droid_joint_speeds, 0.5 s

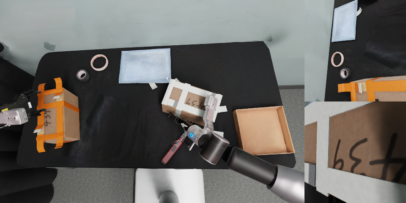R joints 50 43 -80 -107 128 -9 -45, 454 -48 69, 54 39 -75, -27 -76 -59, 69. L joints -79 87 79 -81 -21 -14 -61, 476 492 237, 51 -37 -78, -85 -11 -51, 62. Camera 288 -4 863, 28 9 -96, 2 -100 -8

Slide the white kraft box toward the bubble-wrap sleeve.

[-0.04, -0.39, 0.15, 0.33, -0.14, -0.49, -0.35, 0.00, 0.21, -0.10, 0.14, 0.89, -0.34, -0.88, -0.10, 0.00]
